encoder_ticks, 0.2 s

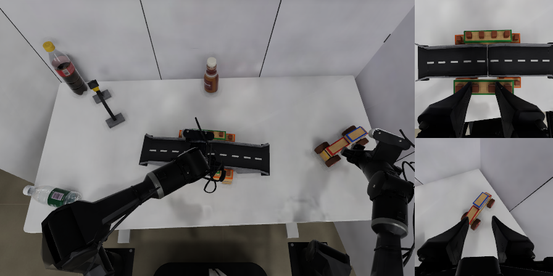R joints -28 58 -43 2 31 -3, 271 -436 178, 66 -31 -68, -43 -90 -1, 47. L joints -56 96 -80 20 66 -58, 263 32 128, 35 -4 -94, -13 -99 -1, 45. Camera 2 13 852, 43 -1 -90, -2 -100 0
1731,2706,1564,2068,2406,2016,47,1408,3143,1140,2279,2794,1393,45

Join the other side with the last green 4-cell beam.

1731,2706,1564,2068,2406,2016,48,1407,3142,1133,2269,2799,1393,33
